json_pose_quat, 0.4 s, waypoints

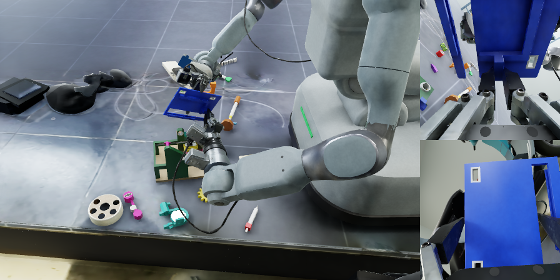R 403 2 282, 12 99 6, 50 0 -87, 92. L 361 -9 240, 10 -99 9, -51 2 86, 10. Camera 368 863 873, -1 -76 -65, -100 2 0
{"right": {"position": [0.403, 0.002, 0.282], "rotation": [0.692, -0.671, -0.138, -0.229], "gripper": 0.092}, "left": {"position": [0.361, -0.009, 0.240], "rotation": [0.701, 0.661, -0.143, 0.226], "gripper": 0.010}}

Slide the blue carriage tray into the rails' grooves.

{"right": {"position": [0.387, -0.100, 0.271], "rotation": [0.678, -0.677, -0.161, -0.238]}, "left": {"position": [0.362, 0.000, 0.239], "rotation": [0.696, 0.659, -0.173, 0.227], "gripper": 0.000}}
